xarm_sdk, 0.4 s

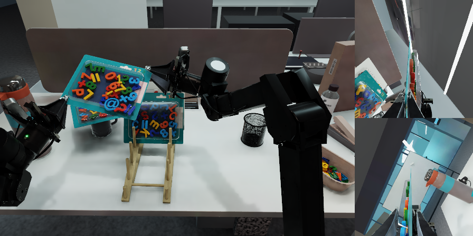R 430 25 315, 21 95 23, 45 11 -89, 22. L 323 231 284, 84 -37 38, -45 -11 89, 2. Camera -212 -47 581, 84 -1 -55, -1 -100 0
right.set_servo_cartesian([429.7, 24.5, 315.0, -75.6, -23.8, -18.1])
right.set_gripper_position(210)
left.set_servo_cartesian([322.7, 231.3, 283.6, 66.6, -15.3, 72.6])
left.set_gripper_position(23)

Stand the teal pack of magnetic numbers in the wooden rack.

right.set_servo_cartesian([430.3, 25.8, 313.8, -75.8, -23.4, -18.0])
right.set_gripper_position(0)
left.set_servo_cartesian([322.7, 231.2, 283.6, 66.5, -15.3, 72.5])
left.set_gripper_position(0)
